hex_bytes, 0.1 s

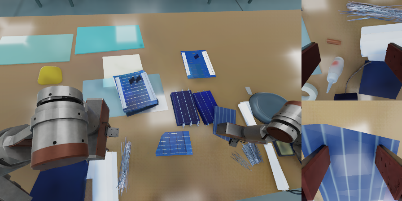R 392 656 160, 6 97 22, -97 0 25, 50. L -128 508 104, 1 100 1, 4 1 -100, 71. Camera 676, 5 89 44, 100 -5 0

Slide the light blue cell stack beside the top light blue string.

83F8187EC80F7FC8496858008008008008008002B8
